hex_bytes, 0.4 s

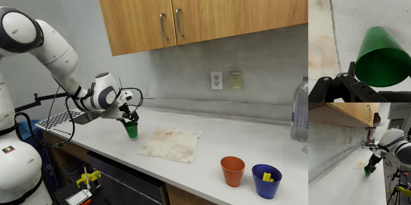R -209 406 885, 15 94 32, -91 0 42, 78. Camera 514, -6 32 95, 98 17 0

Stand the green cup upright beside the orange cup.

82479D7EA8127FC832908
